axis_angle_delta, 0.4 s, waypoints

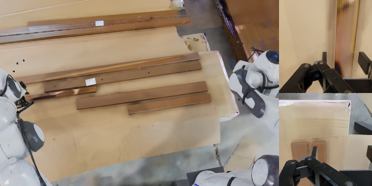R 411 -537 214, 0 0 -100, -100 1 0, 85. L 639 590 36, -1 0 -100, 100 -1 -1, 58. Camera 97 19 1260, 35 -6 -93, -18 -98 0

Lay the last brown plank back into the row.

right position: 0.1 -0.1 0.0; rotation: 0.58 0.79 -0.17 0.6; gripper: 8.6
left position: 0.4 0.1 -1.6; rotation: -0.37 -0.80 -0.47 0.7; gripper: 5.8
